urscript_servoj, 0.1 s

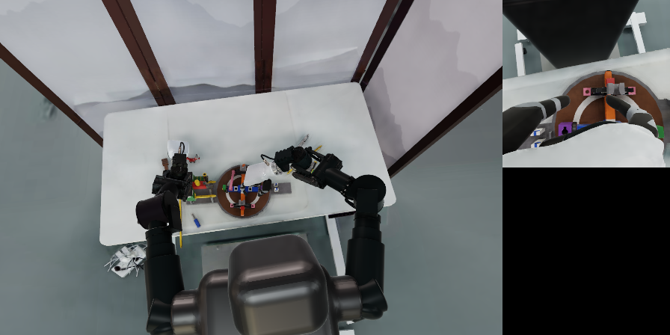R joints 81 -15 -3 61 -90 22 37, 355 3 149, -51 6 -86, 13 99 -1, 37, tips -32 127 185, -37 179 193, -34 130 137, -57 133 135, -75 133 133. L joints -85 7 60 -44 34 10 14, 574 274 56, 2 0 -100, 98 -20 2, 15, tips 46 132 180, 53 164 188, 48 129 136, 70 130 131, 89 132 128. Camera 40 19 1244, 36 -2 -93, -8 -100 -2
servoj([1.4183, -0.2571, -0.0440, 1.0598, -1.5667, 0.3876, 0.6449]) # right
rq_move(152) # right
set_thumb([-0.032, 0.127, 0.185]) # right
set_index([-0.037, 0.179, 0.193]) # right
set_middle([-0.034, 0.130, 0.137]) # right
set_ring([-0.057, 0.133, 0.135]) # right
set_little([-0.075, 0.133, 0.133]) # right
servoj([-1.4804, 0.1276, 1.0446, -0.7744, 0.5909, 0.1827, 0.2435]) # left
rq_move(212) # left
set_thumb([0.046, 0.132, 0.180]) # left
set_index([0.053, 0.164, 0.188]) # left
set_middle([0.048, 0.129, 0.136]) # left
set_ring([0.070, 0.130, 0.131]) # left
set_little([0.089, 0.132, 0.128]) # left

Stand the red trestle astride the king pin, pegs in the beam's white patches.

rq_move(143) # right
set_thumb([-0.031, 0.127, 0.185]) # right
set_index([-0.037, 0.178, 0.193]) # right
servoj([-1.4975, 0.1344, 1.0419, -0.7987, 0.5962, 0.1819, 0.2503]) # left
rq_move(255) # left
set_ring([0.069, 0.130, 0.131]) # left
